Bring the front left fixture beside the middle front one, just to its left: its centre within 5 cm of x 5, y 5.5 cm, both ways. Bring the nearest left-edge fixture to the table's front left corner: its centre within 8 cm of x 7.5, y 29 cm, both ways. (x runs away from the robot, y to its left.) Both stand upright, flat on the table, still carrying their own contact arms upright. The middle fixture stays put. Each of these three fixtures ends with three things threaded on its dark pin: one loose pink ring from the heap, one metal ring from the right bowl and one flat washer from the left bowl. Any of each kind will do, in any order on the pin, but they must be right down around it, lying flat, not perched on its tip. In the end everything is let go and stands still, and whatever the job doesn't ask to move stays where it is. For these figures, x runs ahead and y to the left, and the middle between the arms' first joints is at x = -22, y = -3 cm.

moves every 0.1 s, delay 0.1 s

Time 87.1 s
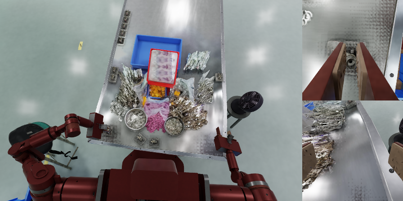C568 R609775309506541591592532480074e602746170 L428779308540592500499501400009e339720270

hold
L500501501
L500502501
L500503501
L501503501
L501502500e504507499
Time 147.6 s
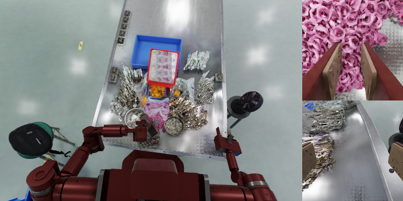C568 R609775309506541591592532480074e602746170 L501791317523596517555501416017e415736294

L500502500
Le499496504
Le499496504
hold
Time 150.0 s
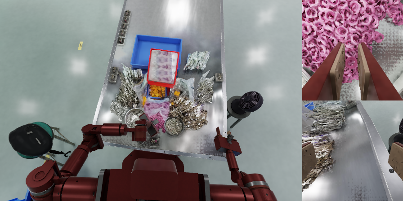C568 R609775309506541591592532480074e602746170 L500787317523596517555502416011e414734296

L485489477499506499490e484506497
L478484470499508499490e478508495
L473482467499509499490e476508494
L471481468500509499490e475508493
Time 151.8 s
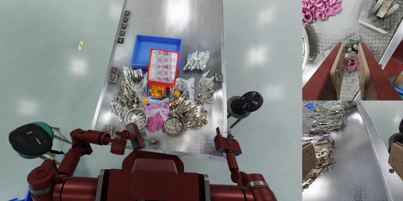C568 R609775309506541591592532480074e602746170 L483779296528595511536500407011e398740292

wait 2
L501501500
L501503499
L500503499
L501503499
L501502500e503506494
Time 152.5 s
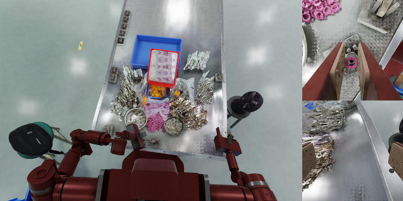C568 R609775309506541591592532480074e602746170 L483780296528595511536500407011e398740291

Le503506494
hold
hold
hold
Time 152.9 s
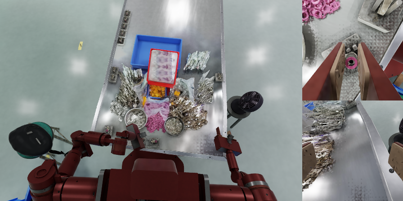C568 R609775309506541591592532480074e602746170 L483781296528596511536500407011e398742290

L500502500
L500503500
L500503500
L500503500
L500503500e502507492
L500504500e502508491
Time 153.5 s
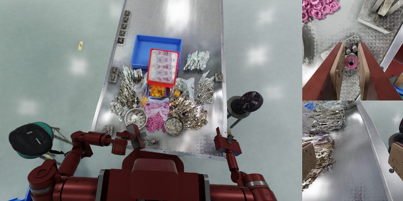C568 R609775309506541591592532480074e602746170 L483781296528595511536500407011e398742289

L500503499
hold
hold
hold
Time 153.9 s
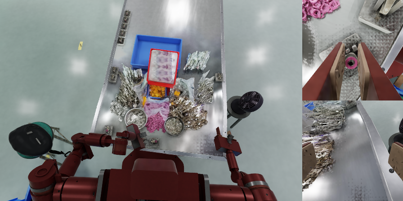C568 R609775309506541591592532480074e602746170 L483782296528595511536500407011e398744287

hold
L500500500500500500514
L500500500500500500506
hold
hold
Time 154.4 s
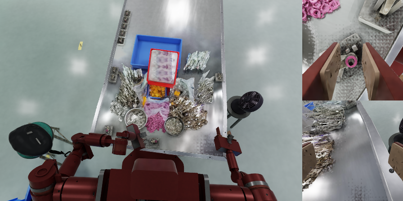C568 R609775309506541591592532480074e602746170 L483782296528595511536500407019e398744287

hold
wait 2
L500494500
L500488500
L500486500
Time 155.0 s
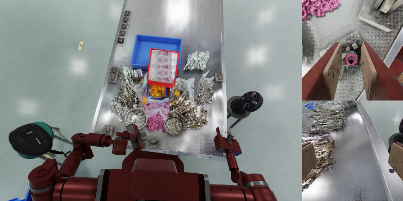C568 R609775309506541591592532480074e602746170 L482781296527596511536500407017e399744287

L500490500
L500496500e505503497
Le503504495
hold
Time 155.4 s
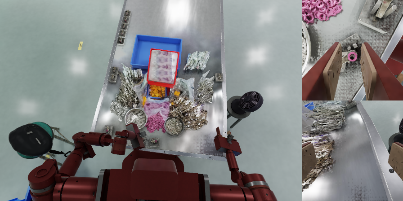C568 R609775309506541591592532480074e602746170 L482778296528595511536500407017e400743288

hold
hold
L500493500500500500540
L500488500500500500540
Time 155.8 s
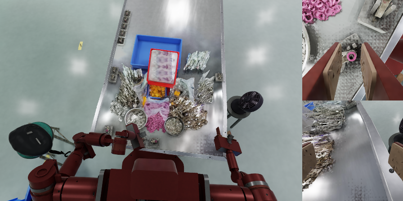C568 R609775309506541591592532480074e602746170 L482777296527596511536500407029e401743288

L501486500500500500533
L501485500500500500517
L500485500500500500505e510501500
L500486500e511502498
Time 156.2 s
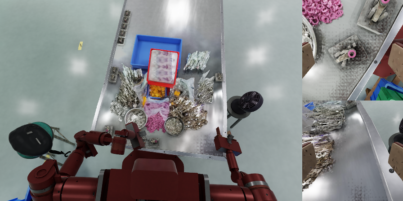C568 R609775309506541591592532480074e602746170 L482772296527596511536500407074e403742290

L501486499
L501489500
L500494500
hold
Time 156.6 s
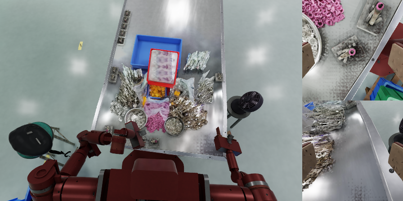C568 R609775309506541591592532480074e602746170 L483767296527596511536500407074e407741290

hold
hold
hold
hold
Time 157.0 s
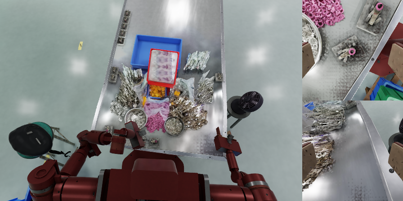C568 R609775309506541591592532480074e602746170 L483767296527596511536500407074e407741290

hold
hold
hold
hold
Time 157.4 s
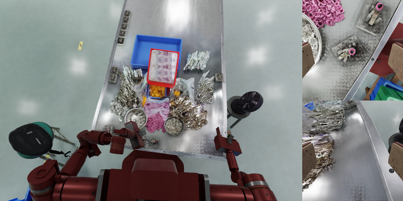C568 R609775309506541591592532480074e602746170 L483767296527596511536500407074e407741290

hold
hold
hold
hold
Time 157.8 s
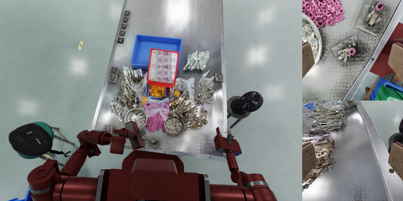C568 R609775309506541591592532480074e602746170 L483767296527596511536500407074e407741290

done
